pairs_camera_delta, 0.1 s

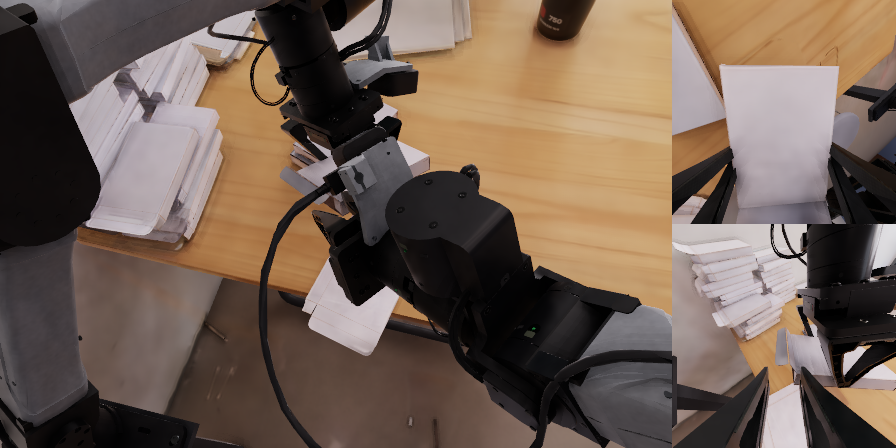R 0 -13 469, -56 -39 73, 79 -53 32, 34. L 21 -63 536, 34 69 64, 58 38 -72, 86. Camera 558, -10 -46 -88

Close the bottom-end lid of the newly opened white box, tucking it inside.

R: position x=-16 y=-6 z=-12 rotation rx=-3.0 ry=-4.6 rz=+5.7 grip=-1 | L: position x=+5 y=+3 z=-4 rotation rx=-1.1 ry=+1.0 rz=-0.4 grip=-3
